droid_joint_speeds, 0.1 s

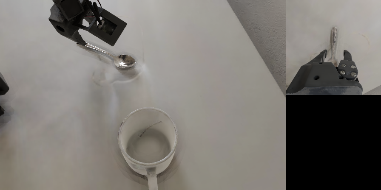R joints -15 -3 22 61 30, 205 56 51, 13 2 -99, 72 68 11, 34. Camera 199 -298 442, 14 44 -89, 94 -35 -3

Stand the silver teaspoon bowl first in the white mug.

[-0.09, 0.18, -0.10, 0.04, -0.05, 0.70]
